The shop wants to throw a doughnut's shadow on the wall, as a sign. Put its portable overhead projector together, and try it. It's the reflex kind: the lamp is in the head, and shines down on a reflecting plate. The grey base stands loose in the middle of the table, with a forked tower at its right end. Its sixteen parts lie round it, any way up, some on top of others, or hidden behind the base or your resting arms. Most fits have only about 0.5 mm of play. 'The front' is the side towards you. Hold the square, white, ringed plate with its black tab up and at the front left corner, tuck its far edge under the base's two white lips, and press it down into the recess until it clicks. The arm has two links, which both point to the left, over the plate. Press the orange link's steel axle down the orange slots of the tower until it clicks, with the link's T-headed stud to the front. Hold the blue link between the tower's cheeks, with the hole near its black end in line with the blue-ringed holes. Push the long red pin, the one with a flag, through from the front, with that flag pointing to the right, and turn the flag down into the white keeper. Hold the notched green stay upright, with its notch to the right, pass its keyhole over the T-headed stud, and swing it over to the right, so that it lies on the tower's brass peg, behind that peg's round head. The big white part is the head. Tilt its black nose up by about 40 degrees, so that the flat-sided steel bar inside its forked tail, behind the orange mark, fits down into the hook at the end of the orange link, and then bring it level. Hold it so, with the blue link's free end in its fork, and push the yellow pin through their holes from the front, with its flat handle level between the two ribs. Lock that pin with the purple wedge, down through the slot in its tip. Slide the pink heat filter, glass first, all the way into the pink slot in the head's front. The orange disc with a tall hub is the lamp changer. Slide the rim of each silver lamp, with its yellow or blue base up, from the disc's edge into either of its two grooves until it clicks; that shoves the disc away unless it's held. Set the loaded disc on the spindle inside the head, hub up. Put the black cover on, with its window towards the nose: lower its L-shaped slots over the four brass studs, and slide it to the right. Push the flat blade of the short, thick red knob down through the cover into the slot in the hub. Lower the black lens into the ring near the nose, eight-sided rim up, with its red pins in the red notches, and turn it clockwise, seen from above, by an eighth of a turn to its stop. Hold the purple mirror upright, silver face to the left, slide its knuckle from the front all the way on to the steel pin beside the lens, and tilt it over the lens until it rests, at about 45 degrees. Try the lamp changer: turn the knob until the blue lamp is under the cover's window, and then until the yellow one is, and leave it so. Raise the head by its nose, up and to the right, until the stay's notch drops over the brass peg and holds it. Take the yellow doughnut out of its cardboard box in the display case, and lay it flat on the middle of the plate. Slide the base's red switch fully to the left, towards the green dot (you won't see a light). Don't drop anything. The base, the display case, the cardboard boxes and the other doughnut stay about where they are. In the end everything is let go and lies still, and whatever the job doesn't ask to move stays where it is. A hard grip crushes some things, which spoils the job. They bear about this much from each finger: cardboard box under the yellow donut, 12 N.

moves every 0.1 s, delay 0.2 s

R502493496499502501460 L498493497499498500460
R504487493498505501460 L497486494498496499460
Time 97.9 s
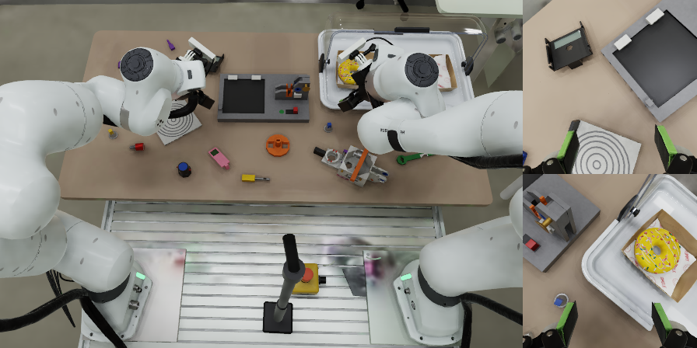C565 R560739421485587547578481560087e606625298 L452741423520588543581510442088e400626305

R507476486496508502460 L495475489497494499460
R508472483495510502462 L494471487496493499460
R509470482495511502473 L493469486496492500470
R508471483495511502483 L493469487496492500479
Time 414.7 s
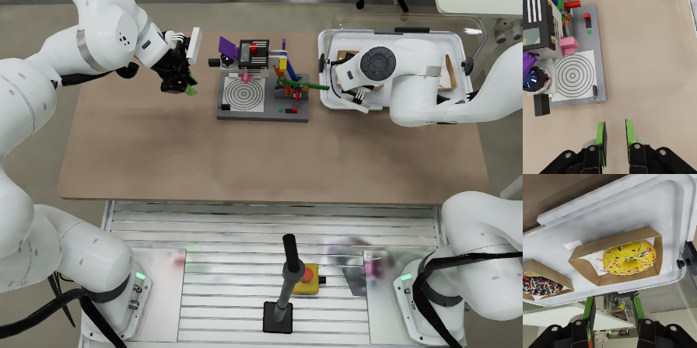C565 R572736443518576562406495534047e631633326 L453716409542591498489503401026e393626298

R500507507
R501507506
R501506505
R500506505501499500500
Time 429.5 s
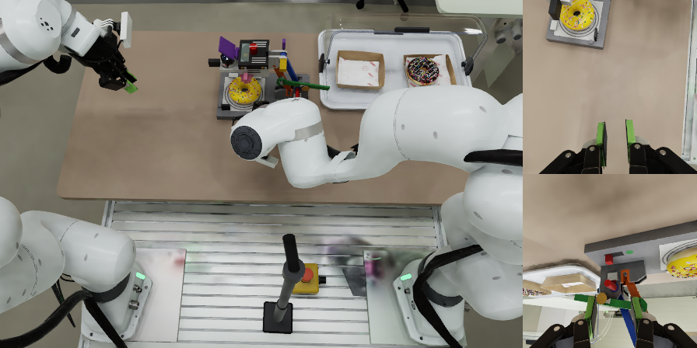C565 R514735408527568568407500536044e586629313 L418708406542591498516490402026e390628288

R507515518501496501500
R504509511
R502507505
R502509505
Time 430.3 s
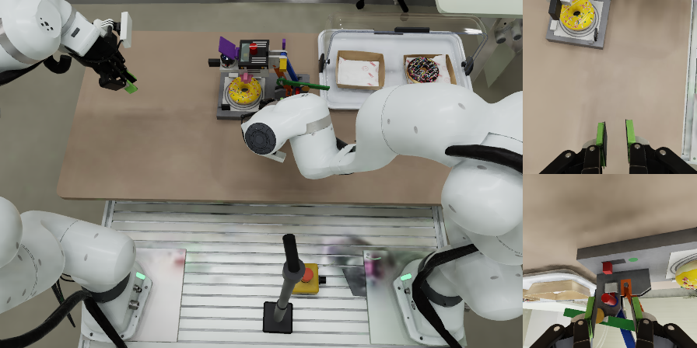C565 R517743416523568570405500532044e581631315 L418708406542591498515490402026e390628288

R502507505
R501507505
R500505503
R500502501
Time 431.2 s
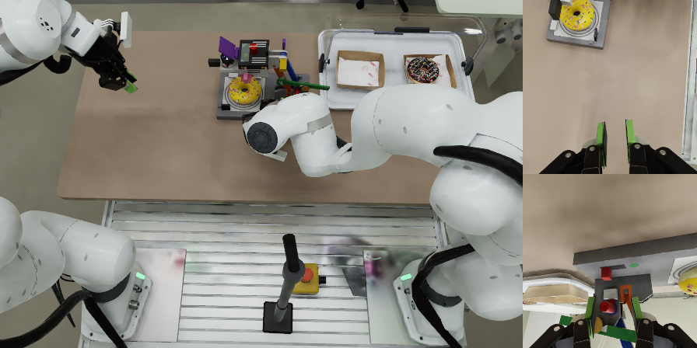C565 R517746418523568570405500531044e578632315 L418708406542591498515490402026e390628288

R501510505
R499505503
R500506503
R501509504
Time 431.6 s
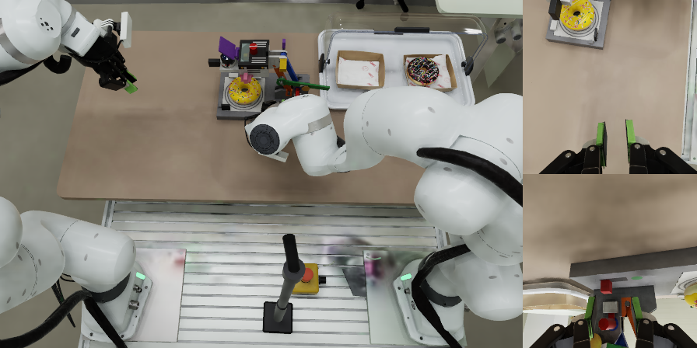C565 R518751420522568570405500531044e574634316 L418708406542591498515490402026e390628288

R501509504
R501507504
R501507504
R500506504
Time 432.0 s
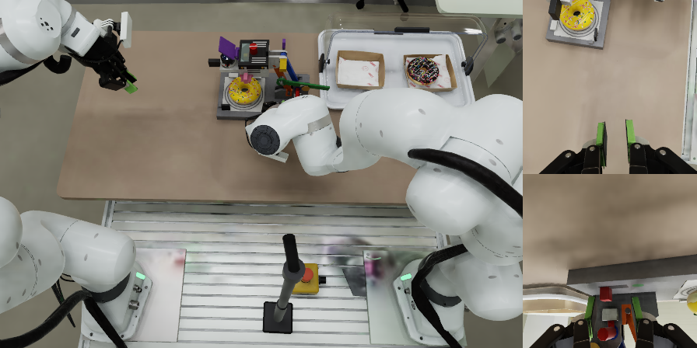C565 R519754421522568570405500531044e572635316 L418708406542591498515490402026e390628288

R500504502
hold
hold
hold
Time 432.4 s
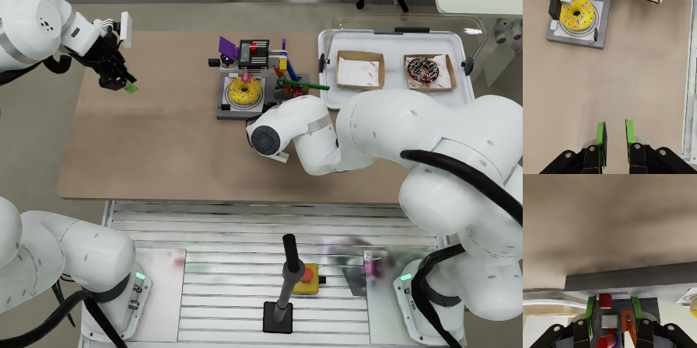C565 R519756422522568570405500531044e570636316 L418708406542591498515490402026e390628288

R497500500
R495500500
R493500500
R493501500
R493501500
R493501500
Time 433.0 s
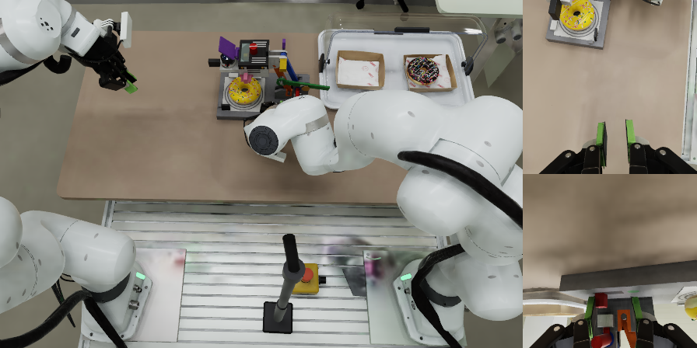C565 R517756422522568570405500530044e569636316 L418708406542591498515490402026e390628288

R493501500
R493501500
R493500500
R493500500
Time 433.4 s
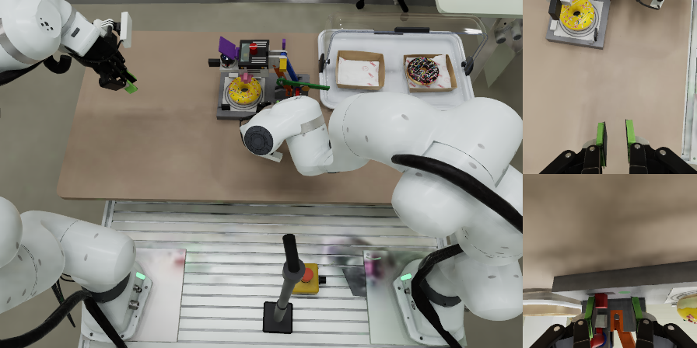C565 R514756422522568570405500530044e568637316 L418708406542591498515490402026e390628288

R495501500
R498501500
hold
hold
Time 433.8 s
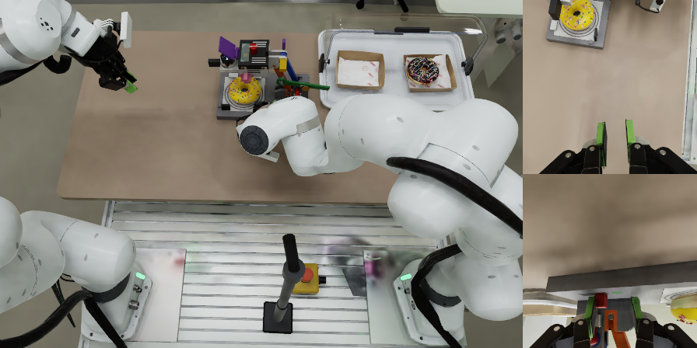C565 R512756422522568570405500531044e566638316 L418708406542591498515490402026e390628288

hold
R499495494500499500540
R499490489500499500540
R499481480500500500540
R500478477500501500530
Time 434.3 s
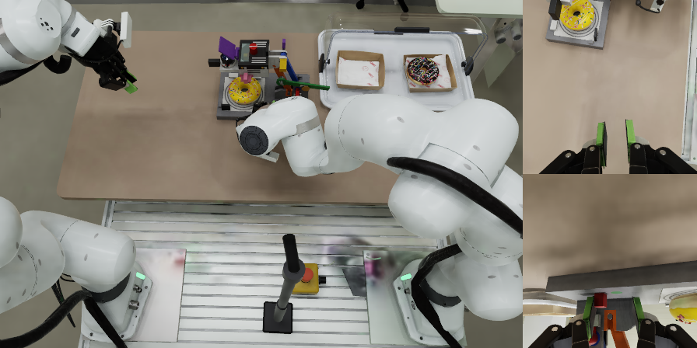C565 R511754421521568570404499529057e569637315 L418708406542591498515490402026e390628288

R504477477498500500520
R512478479495500501511
R523482484493500501500
R529484487493500501500
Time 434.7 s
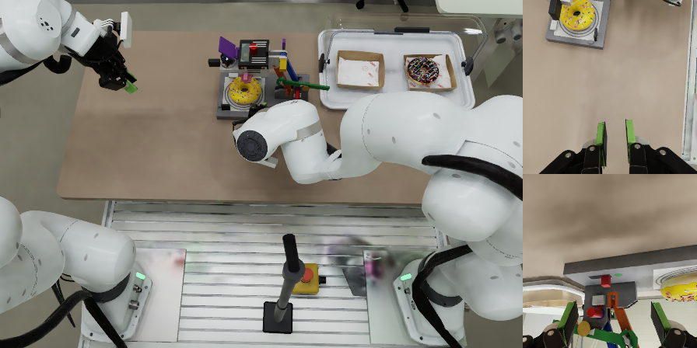C565 R512745412521570568405499530087e580631314 L418708406542591498515490402026e390628288

R532489491493500501500
R532489493493500502500
R533489495493500502500
R533490494493500502500
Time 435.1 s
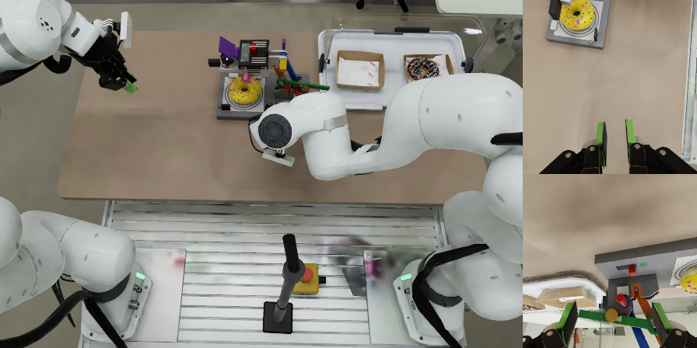C565 R524739408519577561405499530087e599627316 L418708406542591498515490402026e390628288

R532490494493500501500
R532491494493499501500
R532491493492500502500
R532491493492500502500
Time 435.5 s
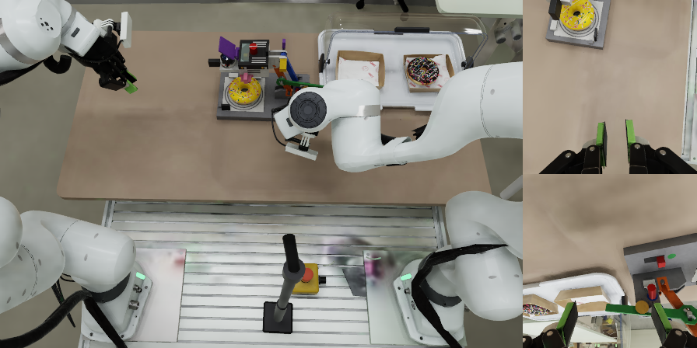C565 R537734406516583553405500530087e619628317 L418708406542591498516490402026e390628288

R532490493492500501500
R532491493493500501500
R532492493493500502500
R532491493492499502500
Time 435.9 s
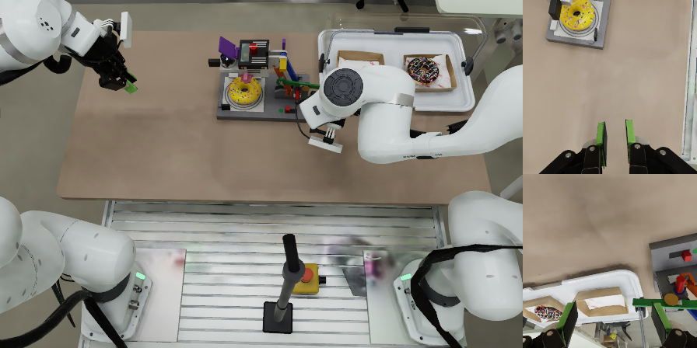C565 R549730404514589544405500531087e637632315 L418708406542591498516490402026e390628288

R532491492492499502500
R531491493492500502500e530515486
R528493493493500501500e525514486
R524494494494500501500
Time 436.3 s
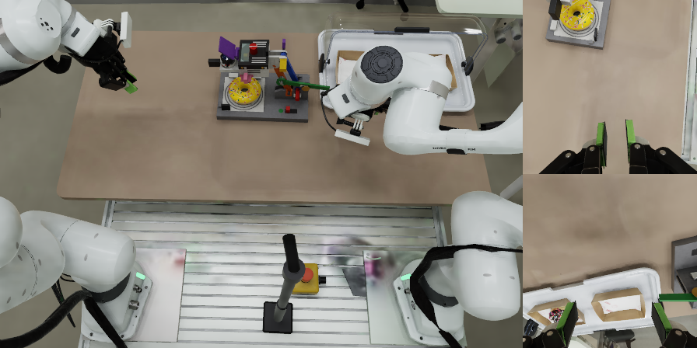C565 R562726401510593534405499531087e651638311 L418708406542591498516490402026e390628288

R518495494495500501500
R511498496
R509498497
R508499496498499500500
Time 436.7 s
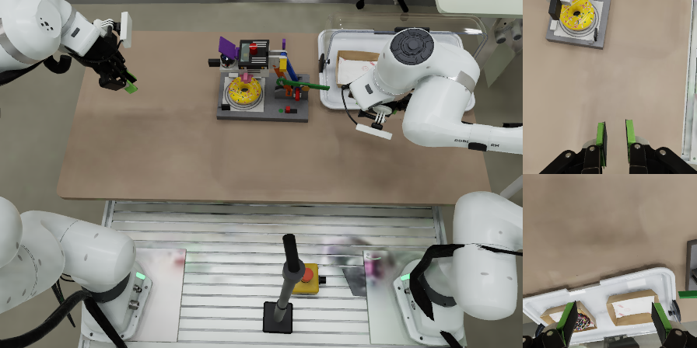C565 R571723400508596528405499531087e658643307 L418708406542591498516490402026e390628288

R510498496497499500500
R510499496497500501500
R507499497
R506499497498500500500
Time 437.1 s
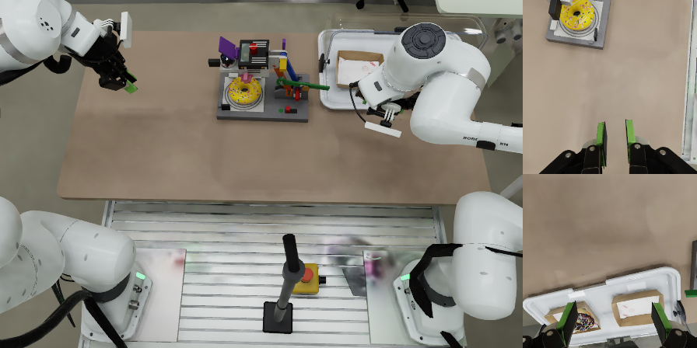C565 R574722399508596526405499531087e660645305 L418708406542591498516490402026e390628288

R507499497497499500500
R506499497
R504500498
R502501498
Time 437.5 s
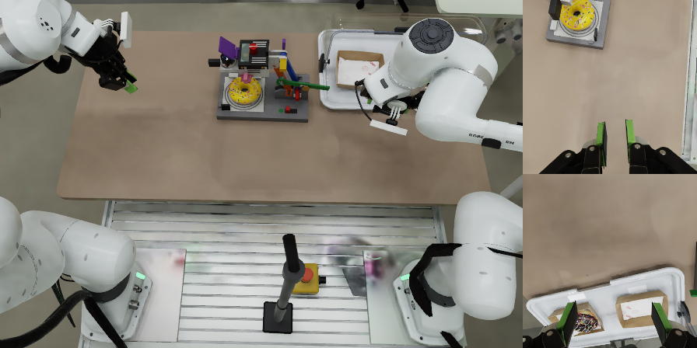C565 R576721399507597524405499530087e662646304 L418708406542591498516490402026e390628288

R500502498
R500502498
R500502498
hold
hold
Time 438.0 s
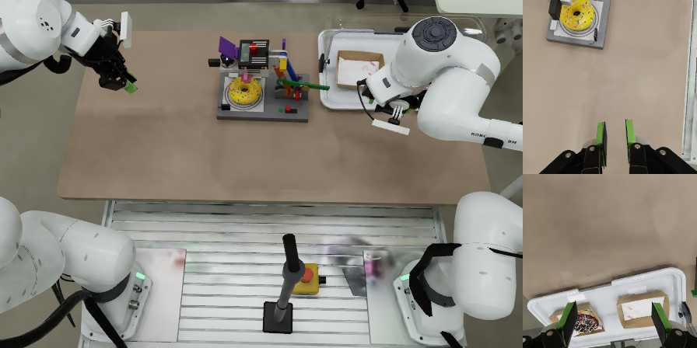C565 R577721398507597524405500530087e662646304 L418708406542591498516490402026e390628288

hold
hold
hold
hold
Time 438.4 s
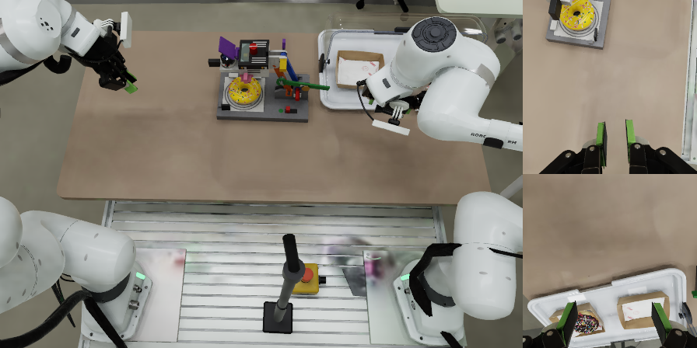C565 R577721398507597524405500530087e662646304 L418708406542591498516490402026e390628288

hold
hold
hold
hold
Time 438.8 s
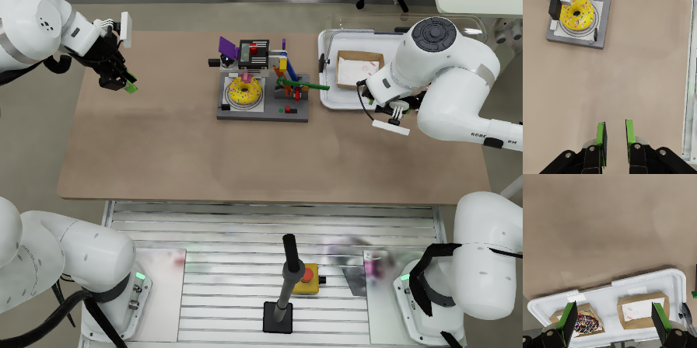C565 R577721398507597524405500530087e662646304 L418708406542591498516490402026e390628288

hold
hold
hold
hold
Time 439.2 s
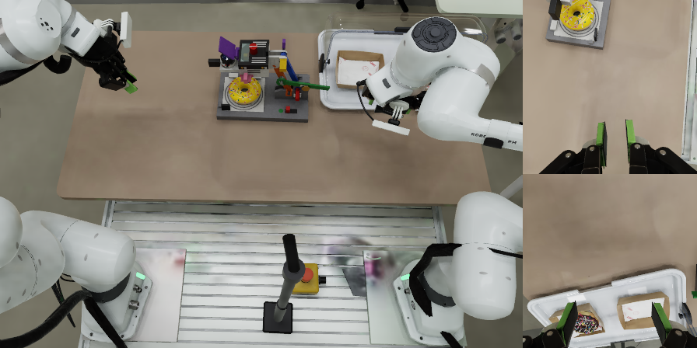C565 R577721398507597524405500530087e662646304 L418708406542591498516490402026e390628288

done
